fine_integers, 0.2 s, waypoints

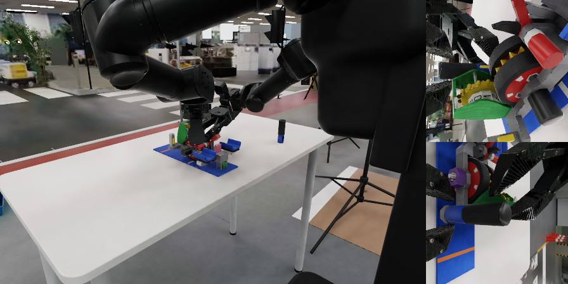R 516 -50 52, -2 90 -44, 100 2 0, 37. L 506 -36 140, 63 -61 -48, 69 72 -1, 36. Camera -232 644 403, 65 -68 -34, -72 -70 0
51624,-5021,5243,-15190,-15512,-9402,3698,50644,-3630,14011,7780,19527,-4730,3596

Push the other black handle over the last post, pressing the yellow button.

51791,-5341,5359,-15115,-15463,-9488,3753,49364,-2210,15481,7771,19501,-4680,3726
